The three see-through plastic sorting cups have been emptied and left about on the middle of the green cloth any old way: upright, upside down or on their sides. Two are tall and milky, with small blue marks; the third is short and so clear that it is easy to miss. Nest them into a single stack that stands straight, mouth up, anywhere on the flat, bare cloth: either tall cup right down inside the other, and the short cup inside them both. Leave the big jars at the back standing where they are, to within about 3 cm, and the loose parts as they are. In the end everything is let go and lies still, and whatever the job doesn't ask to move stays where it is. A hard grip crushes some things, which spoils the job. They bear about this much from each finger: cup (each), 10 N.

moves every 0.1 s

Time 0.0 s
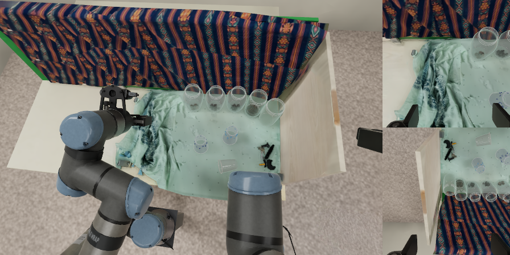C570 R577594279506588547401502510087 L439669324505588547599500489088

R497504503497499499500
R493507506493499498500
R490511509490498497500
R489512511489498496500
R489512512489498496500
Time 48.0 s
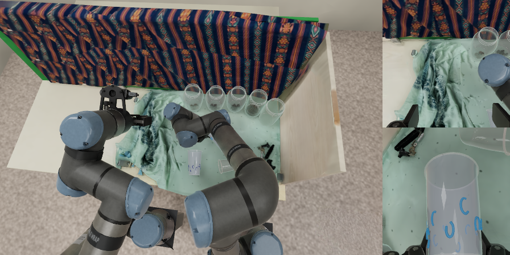C570 R514759338560580494432547444057 L439669324505588547599500489088

R488512497478492498500
R488511497479493499500
R489511497481494500500
R489511498481494501500
R490510498482494501500
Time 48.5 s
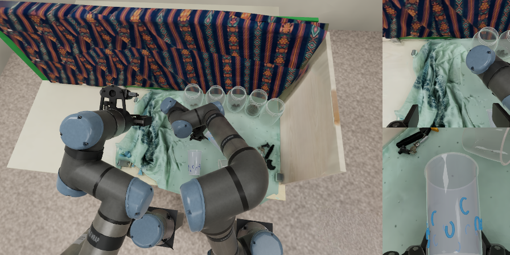C570 R510762338561577482436534431057 L439669324505588547599500489088

R490510498483495501500
R491509498484495501500
R492508498486496501500
R493507498487496501500
R493507498488496501500
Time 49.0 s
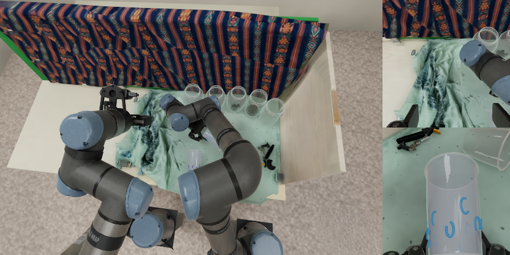C570 R508765337561574473440522423057 L439669324505588547599500489088

R494507498489497501500
R494506499490497501500
R495506499491497501500
R495505499492498501500
R496504499493498500500
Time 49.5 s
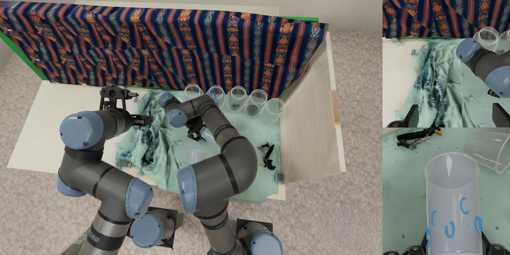C570 R506766337561572467442513420057 L439669324505588547599500489088

R496504499493498500500
R497504499494498500500
R497504499494498500500
R497504499494498500500
R497504499494498501500
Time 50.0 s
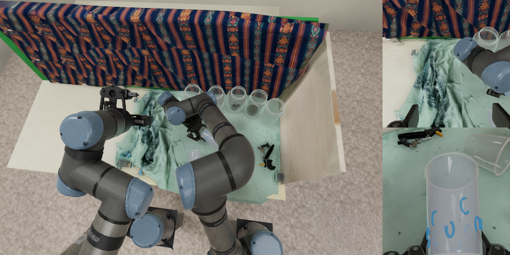C570 R505767337562570464443508418057 L439669324505588547599500489088

R496504499494498501500
R496504499494498501500
R496504499494498500500
R497504499494498500500
R497503499495498500500
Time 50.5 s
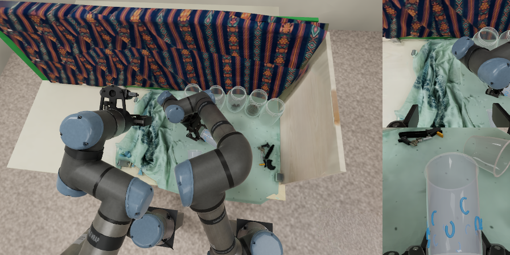C570 R504768337562568461445503417057 L439669324505588547599500489088

R497503499496499500500
R498502499497499500500
R499502499
hold
hold
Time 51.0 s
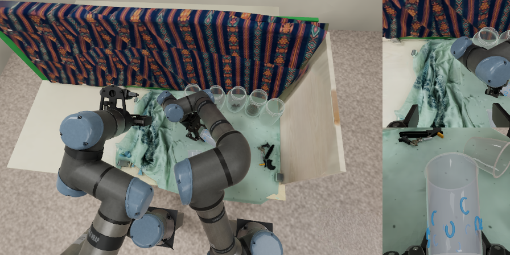C570 R504768337562567460446500416057 L439669324505588547599500489088

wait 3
R500501500
R500502500
R500502500
R500503500
R500503500
R500503500
R500504500
R500504499
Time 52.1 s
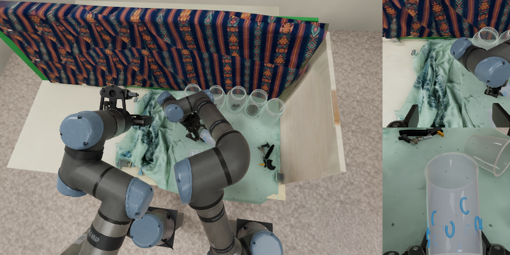C570 R503770337563567460446500416057 L439669324505588547599500489088

R500504499
R500503499
R500503499
R500503499
R500503500
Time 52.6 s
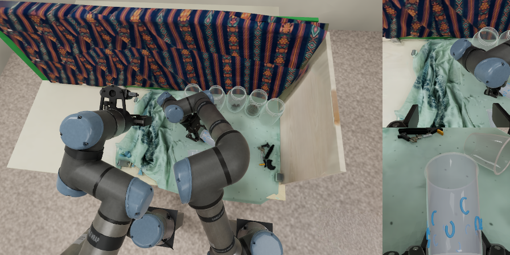C570 R503771336563567460446500416057 L439669324505588547599500489088

R500503500
R500503500
R500503500
R500503500
R500500500
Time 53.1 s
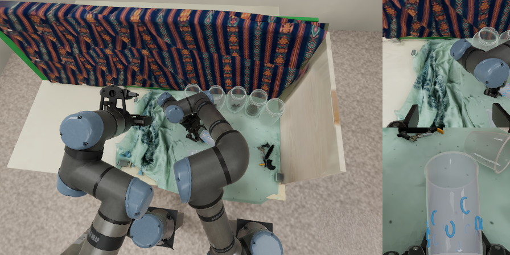C570 R503772336563567460446500416057 L439669324505588547599500489088

hold
hold
hold
R500499500500500500530
R500499500500500500530
R500499500500500500530
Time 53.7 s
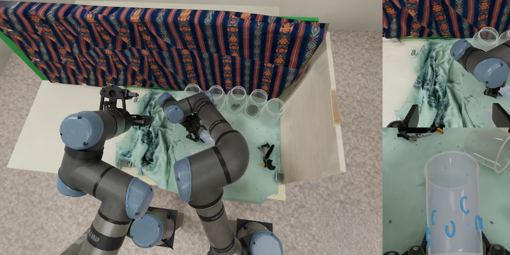C570 R503772336563567460446500416057 L439669324505588547599500489088

R500499500500500500530
R494477504500500500522
R488456508500500500505
R491453506505500507500
R496458503509500513500
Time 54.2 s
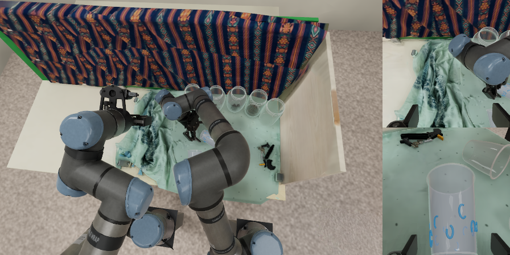C570 R502764337562568460446500416087 L439669324505588547599500489088

R503470498512500519500
R510481495515500524500
R513489493516500526500
R515492492517500527500
R515494491517500527500
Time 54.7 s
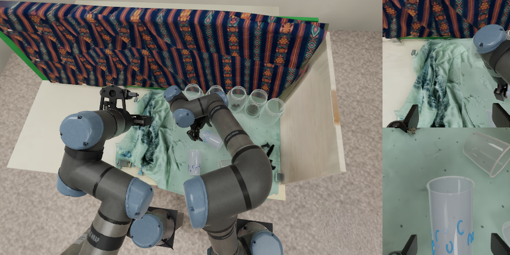C570 R504758336543586471446499416087 L439669324505588547599500489088

R516495491517500527500
R515495491518499527500
R516495491518499527500
R515495491518499527500
R516494491518500527500
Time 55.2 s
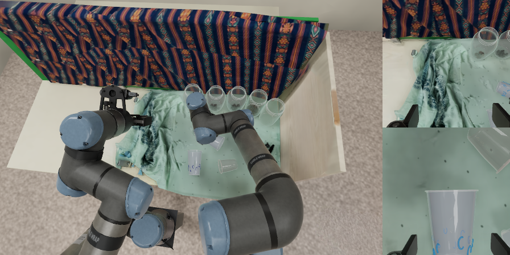C570 R508757334520597487446499416087 L439669324505588547599500489088

R516494491518500527500
R516494491518500528500
R515494491518500528500
R515494491517500527500
R511495493514500521500
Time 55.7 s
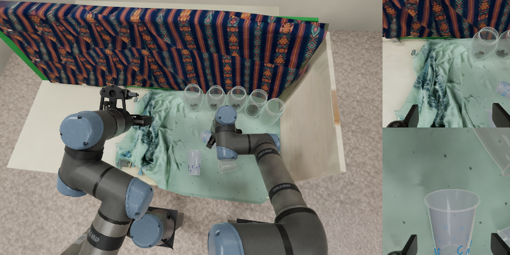C570 R513755330488599506446499416087 L439669324505588547599500489088

R511495493513500519500
R510495494512500518500
R510496494511500517500
R510496494511500516500
R510496495510500516500
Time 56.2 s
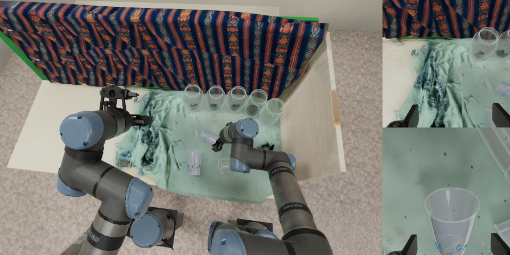C570 R515754329471594517446499416087 L439669324505588547599500489088

R509496495510500515500
R508496496509500514500
R507497496509500512500
R507497496508500511500
R507497496507500510500
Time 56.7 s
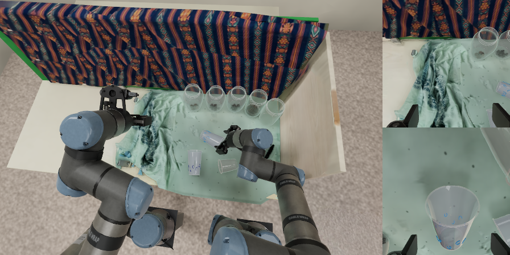C570 R518752327457586527446500416087 L439669324505588547599500489088

R506497497506500510500
R506498497506500509500
R505498497505500508500
R504499498504500507500
R504499498504500506500
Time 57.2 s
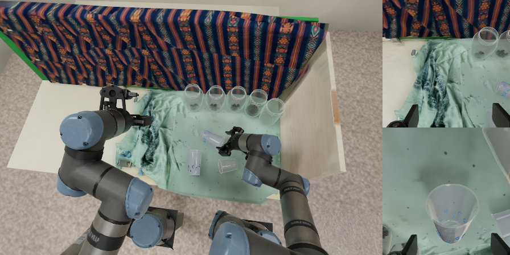C570 R519752326450581531446499416087 L439669324505588547599500489088

R504499498504500505500
R503499498504500505500
R503499498504500505500
R503499498503500505500
R504499498503500505500
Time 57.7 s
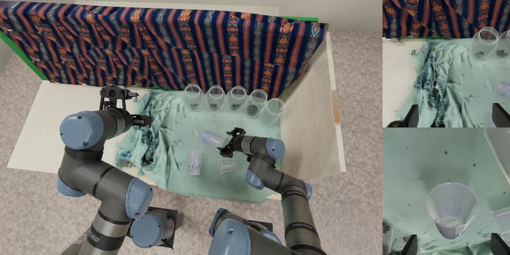C570 R520751326445576535446500416087 L439669324505588547599500489088

R504499498503500505500
R504499498503500506500
R503499498503500506500
R503499498503500506500
R503499498503500505500
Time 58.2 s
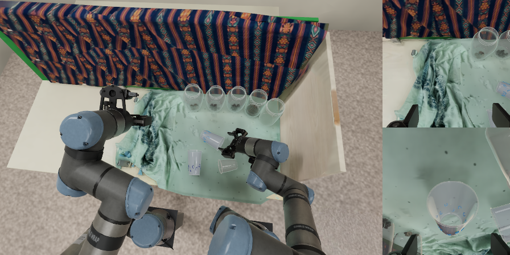C570 R521750325441572537446500416087 L439669324505588547599500489088

R502500498502500503500
hold
hold
hold
hold
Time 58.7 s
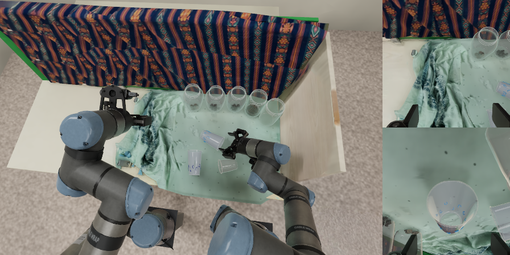C570 R522750325440570538447500416087 L439669324505588547599500489088

hold
R499503502
R494510506
R487519512500501500500
R479528516500502500500
R473533517
R471534516500503500500
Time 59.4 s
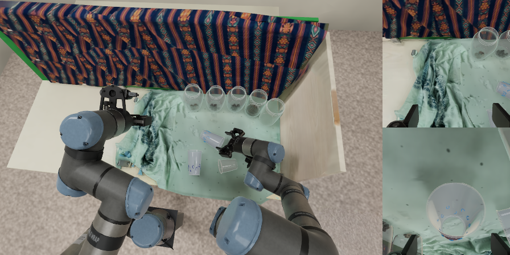C570 R518756328440570539445500416087 L439669324505588547599500489088

R474529512
R481520507
R488512504
R493507502
R496503501
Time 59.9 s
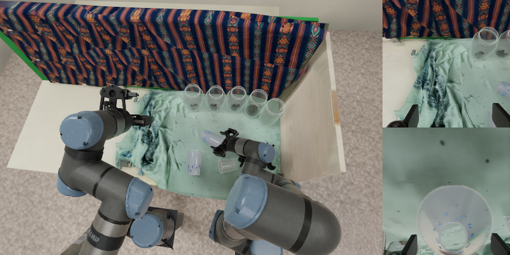C570 R513762331441570540444500417087 L439669324505588547599500489088

R498502500
hold
hold
hold
hold
hold
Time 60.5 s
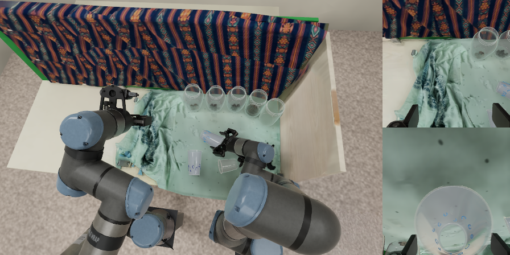C570 R512762331441570540444500417087 L439669324505588547599500489088

R500500500500500500484
R500500500500500500484
R500500500500500500484
hold
R500500500500500500491
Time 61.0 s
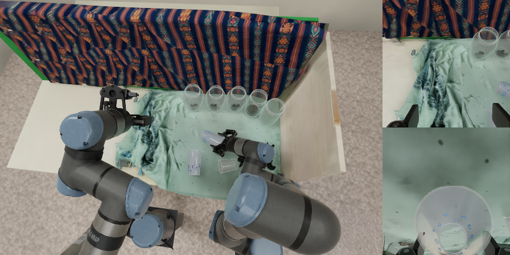C570 R512762331441570540444500417071 L439669324505588547599500489088

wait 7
R500501500
R500502500
R500502500
R500503500
R500503500
R500503500
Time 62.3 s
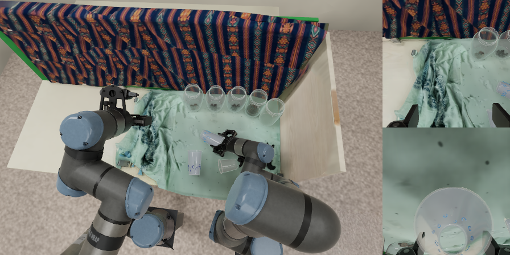C570 R512763331441570540444500417071 L439669324505588547599500489088

R500503500
R500503500
R500503500
R500504500
R500504500
